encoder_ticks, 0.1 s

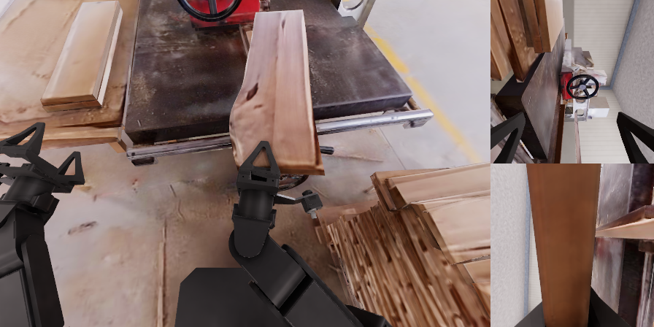R joints 8 0 48 -114 -80 -18 -54, 445 -10 141, 98 -16 6, 6 -5 -100, 20. L joints -13 -12 33 106 107 11 -30, 480 413 110, 100 -3 1, -1 0 100, 99. Torso joints 52. Base. Camera 218 25 481, 50 0 -87, 0 -100 0
2134,2044,2594,754,1143,1839,1436,20,1903,1914,2425,3255,3266,2171,1709,99,52,0,0,2048

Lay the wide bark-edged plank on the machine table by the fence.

2104,2035,2625,776,1118,1837,1452,0,1903,1914,2425,3255,3266,2171,1709,100,52,0,0,2048
